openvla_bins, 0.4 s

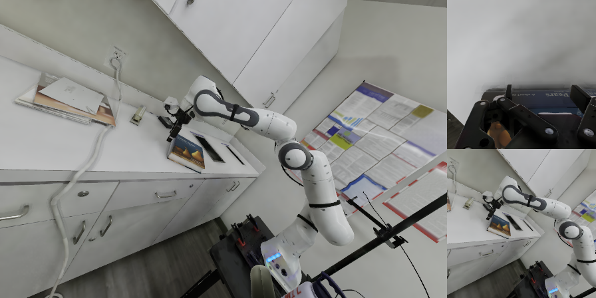R -279 -60 716, -62 72 30, -17 -50 85, 88. Camera 374, 61 -75 -26

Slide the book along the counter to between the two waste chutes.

110 155 138 128 128 128 254
